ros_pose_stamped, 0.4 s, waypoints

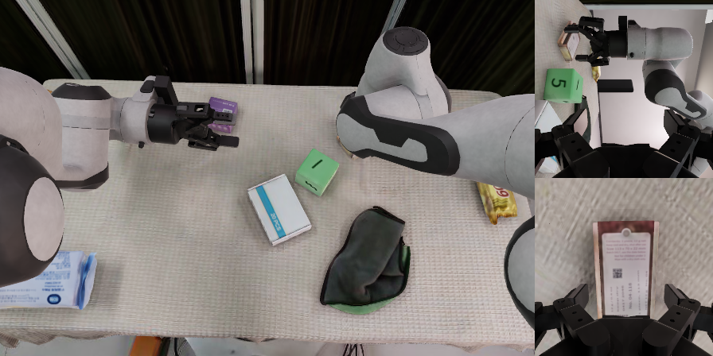R 644 -186 22, -1 -1 -100, -80 -60 1, 85. L 554 87 172, -2 -100 0, 0 0 100, 85. Camera 204 0 843, 36 2 -93, 9 -100 1
right_pose: {position: {x: 0.6440, y: -0.1859, z: 0.0223}, orientation: {x: 0.895, y: -0.445, z: 0.000, w: 0.007}}
right_gripper: {position: 0.0846}
left_pose: {position: {x: 0.5541, y: 0.0865, z: 0.1722}, orientation: {x: 0.707, y: -0.008, z: -0.006, w: 0.708}}
left_gripper: {position: 0.0846}

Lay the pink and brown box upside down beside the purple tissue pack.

right_pose: {position: {x: 0.6448, y: -0.1860, z: 0.0144}, orientation: {x: 0.895, y: -0.445, z: 0.001, w: 0.007}}
right_gripper: {position: 0.0847}
left_pose: {position: {x: 0.5543, y: 0.0868, z: 0.1723}, orientation: {x: 0.706, y: -0.008, z: -0.006, w: 0.708}}
left_gripper: {position: 0.0850}
